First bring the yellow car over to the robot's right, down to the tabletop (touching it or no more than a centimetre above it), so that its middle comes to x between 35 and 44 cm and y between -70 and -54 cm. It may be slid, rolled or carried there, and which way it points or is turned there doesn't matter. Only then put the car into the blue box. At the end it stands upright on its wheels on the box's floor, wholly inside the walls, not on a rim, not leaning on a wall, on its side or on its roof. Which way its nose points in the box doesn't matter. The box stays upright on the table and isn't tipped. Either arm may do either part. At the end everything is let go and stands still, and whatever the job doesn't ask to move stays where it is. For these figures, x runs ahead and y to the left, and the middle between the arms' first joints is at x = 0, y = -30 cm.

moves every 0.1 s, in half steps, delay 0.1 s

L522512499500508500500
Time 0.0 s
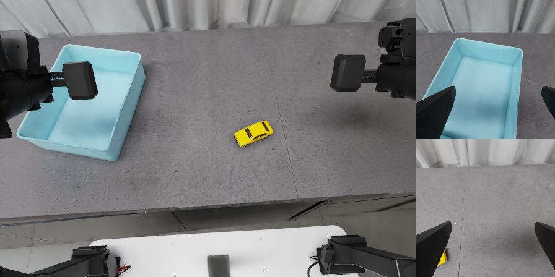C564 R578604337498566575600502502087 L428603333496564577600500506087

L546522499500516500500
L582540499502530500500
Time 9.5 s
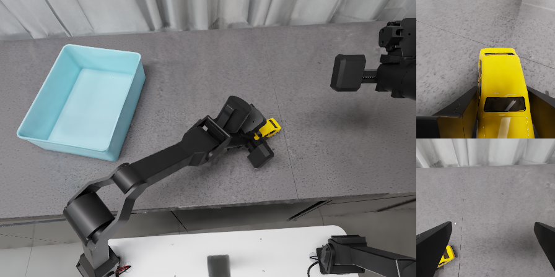C564 R578604337498566575600502502086 L538667332569561539550499413040

hold
hold
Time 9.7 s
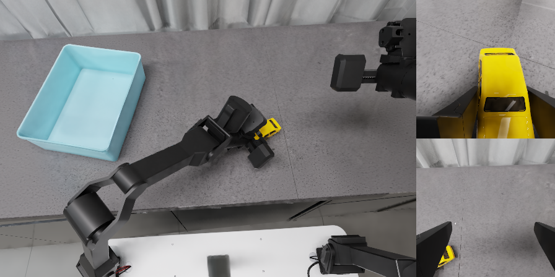C564 R578604337498566575600502502086 L538667332569561539550499413040

hold
hold
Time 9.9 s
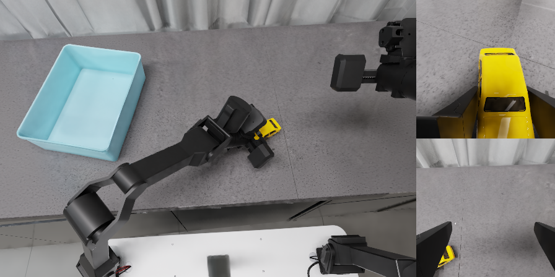C564 R578604337498566575600502502086 L538667332569561539549499413040

hold
L504480500
L508460502
L541448512500496500490
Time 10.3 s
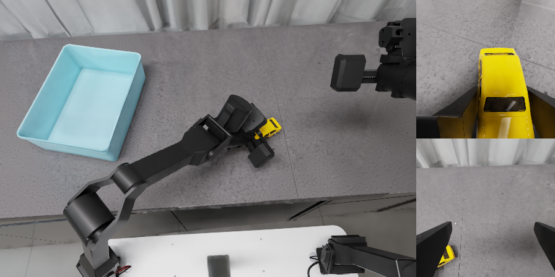C564 R578604337498566575600502502086 L539664332569561538549499413040

L571448522500492500490
L595466528500490500490
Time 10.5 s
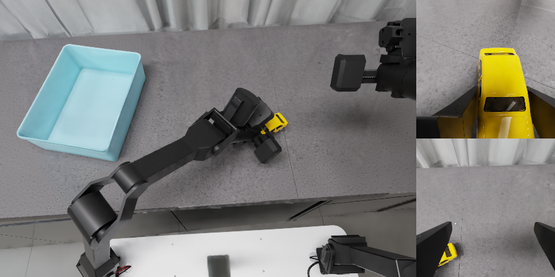C564 R578604337498566575600502502086 L546659334568561540551499414040

L604484532500490500490
L598506530500490500490
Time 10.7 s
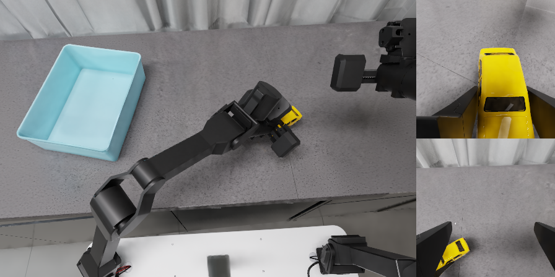C564 R578604337498566575600502502086 L557658337567562542554499416040

L585518525500492500490
L557532517
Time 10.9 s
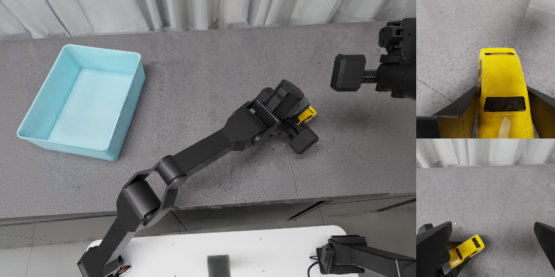C564 R578604337498566575600502502086 L566660339565562544556500417040

L533542512500496500490
L516536505
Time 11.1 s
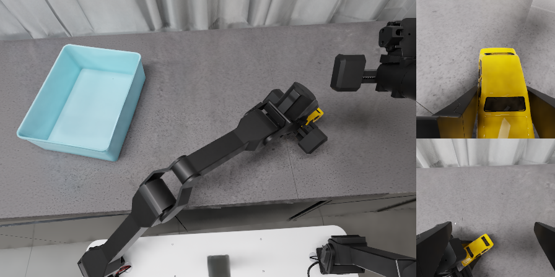C564 R578604337498566575600502502086 L569665340564562544557500418040

L506524502
L500510500
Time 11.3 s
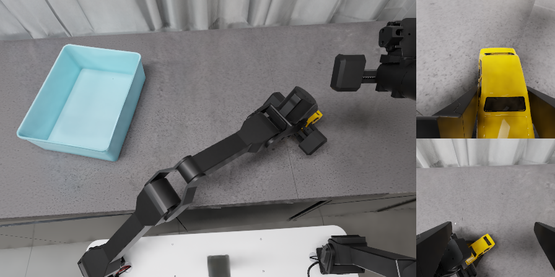C564 R578604337498566575600502502086 L570667340564562546558500419040

hold
hold
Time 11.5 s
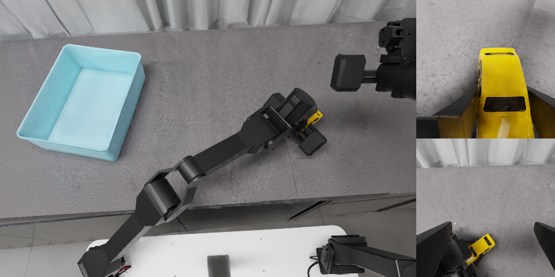C564 R578604337498566575600502502086 L570667340564562546558500419040

hold
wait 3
L488482499
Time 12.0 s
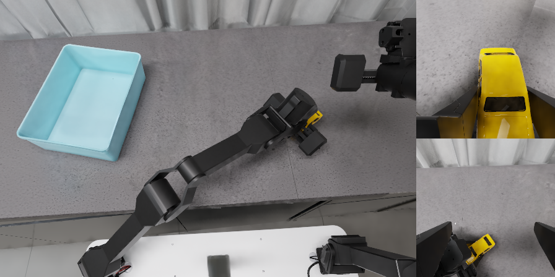C564 R578604337498566575600502502086 L570667340564562546558500419040

L478460501500496500490
L442446507502486500490
